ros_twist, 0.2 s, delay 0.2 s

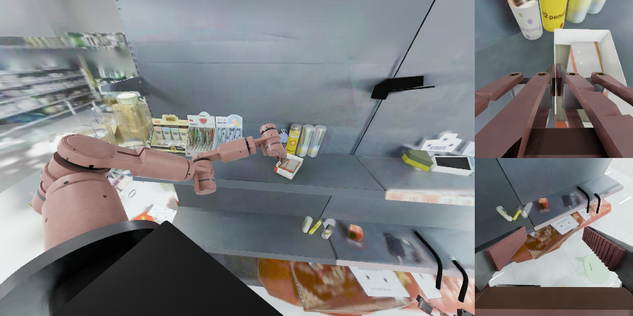R 566 -443 -216, 72 3 -69, 1 -100 -3, 81. L 746 235 27, 64 -1 -77, -3 -100 -1, 2. Base. Head 34 34. Camera 48 29 529, 67 47 -58, 57 -82 0

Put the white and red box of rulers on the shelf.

right_twist: {linear: {x: 0.000, y: 0.000, z: 0.000}, angular: {x: 0.00, y: 0.00, z: 0.00}}
right_gripper: {position: 0.081}
left_twist: {linear: {x: -0.008, y: -0.024, z: -0.013}, angular: {x: -0.04, y: 0.02, z: 0.02}}
left_gripper: {position: 0.000}
cmd_vel: {linear: {x: 0.000, y: 0.000}, angular: {z: 0.00}}
head: {pan: 0.00, tilt: 0.00}
